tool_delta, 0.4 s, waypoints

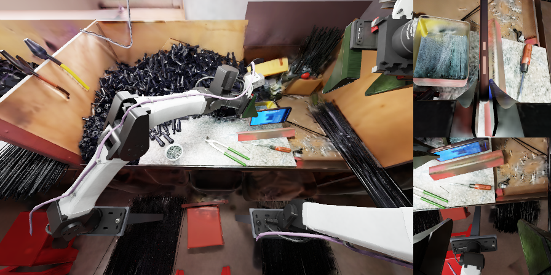R 320 191 245, 6 86 50, 99 -1 -12, 87. L 199 406 362, 96 29 1, 8 -22 -97, 11. Camera 505, -1 86 52, 100 1 0

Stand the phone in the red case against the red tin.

R500500500500500500501 L481493502500499497489
